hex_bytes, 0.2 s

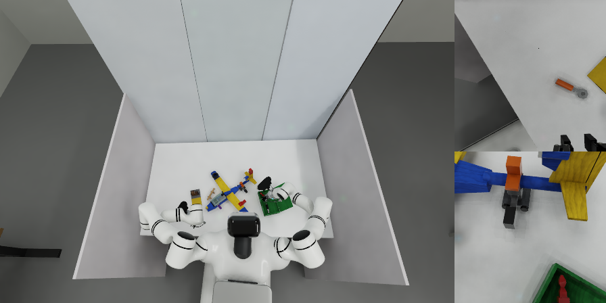R 212 1488 441, -17 97 19, 74 0 67, 11. L -201 1397 270, -11 99 7, 51 0 86, 24. Camera 1522, -2 89 46, 100 2 0

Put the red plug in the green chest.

7E9804832800800800FFF8008008008008008009B8
